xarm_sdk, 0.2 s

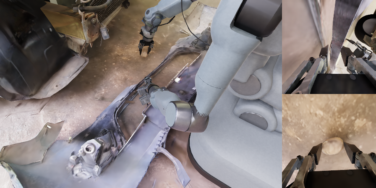R 590 -261 33, 17 5 -98, -59 -80 -14, 54. L 434 -60 37, 66 -61 -44, 53 -3 85, 27. Camera -46 689 954, 37 -53 -76, -82 -57 0
right.set_servo_cartesian([589.6, -260.6, 33.0, -171.9, -6.0, -37.2])
right.set_gripper_position(451)
left.set_servo_cartesian([433.7, -59.6, 37.3, 117.2, 17.8, 56.3])
left.set_gripper_position(227)

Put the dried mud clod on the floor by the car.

right.set_servo_cartesian([589.5, -260.9, 32.9, -171.9, -6.1, -37.2])
right.set_gripper_position(391)
left.set_servo_cartesian([437.5, -62.0, 37.5, 117.7, 18.8, 56.7])
left.set_gripper_position(0)
